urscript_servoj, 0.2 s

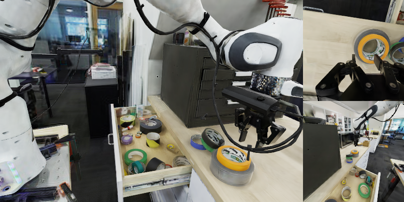R joints -19 38 -8 -87 6 125 -24, 642 -301 151, 0 1 -100, 9 100 1, 45. Camera 166 -535 443, 44 82 -36, 89 -46 4
servoj([-0.3250, 0.6701, -0.1447, -1.5109, 0.1109, 2.1781, -0.4203])
rq_move(117)

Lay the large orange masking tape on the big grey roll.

halt
